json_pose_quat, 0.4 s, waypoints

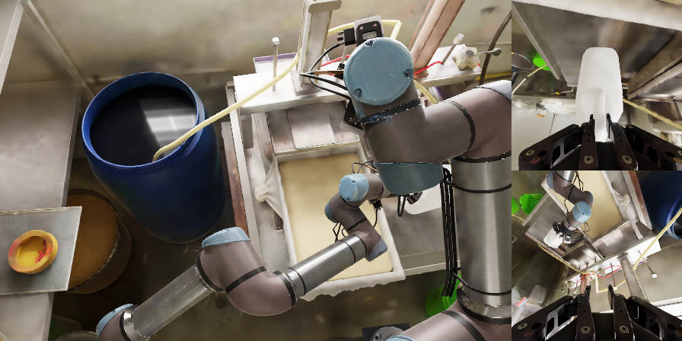R 515 -223 727, 56 -36 -74, 54 84 0, 32. L 484 -529 251, 15 -90 -41, 99 17 -2, 21. Camera 82 57 1248, 45 -5 -89, -10 -99 0
{"right": {"position": [0.515, -0.223, 0.727], "rotation": [0.343, 0.263, 0.896, -0.101], "gripper": 0.032}, "left": {"position": [0.484, -0.529, 0.251], "rotation": [0.411, 0.535, 0.645, -0.359], "gripper": 0.021}}

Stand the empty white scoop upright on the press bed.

{"right": {"position": [0.516, -0.223, 0.727]}, "left": {"position": [0.488, -0.535, 0.227], "rotation": [0.408, 0.546, 0.636, -0.361], "gripper": 0.000}}
